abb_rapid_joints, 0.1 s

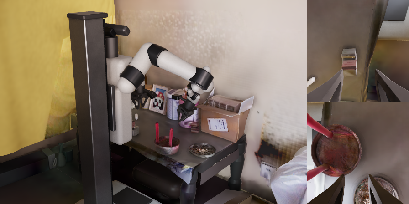R joints -41 67 -60 -121 12 28 -54, 354 -135 176, -9 43 -90, 100 2 -9, 32. L joints -57 55 -80 -140 2 76 -47, 289 107 213, 1 2 -100, -100 -2 -1, 44. Camera -1063 -1122 905, 72 60 -34, 64 -77 0
T_ROB_R: MoveAbsJ [-41.2,67.5,-60.1,-121.1,12.1,27.8,-53.6], vmax, fine, tool0;
T_ROB_R: g_MoveTo 32.0;
T_ROB_L: MoveAbsJ [-56.6,54.7,-80.0,-139.8,1.7,76.4,-47.3], vmax, fine, tool0;
T_ROB_L: g_MoveTo 44.1;

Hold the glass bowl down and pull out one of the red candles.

T_ROB_R: MoveAbsJ [-38.8,65.3,-59.0,-118.0,13.4,24.3,-55.6], vmax, fine, tool0;
T_ROB_R: g_MoveTo 32.2;
T_ROB_L: MoveAbsJ [-57.0,48.4,-80.5,-137.8,6.3,80.7,-43.5], vmax, fine, tool0;
T_ROB_L: g_MoveTo 44.9;
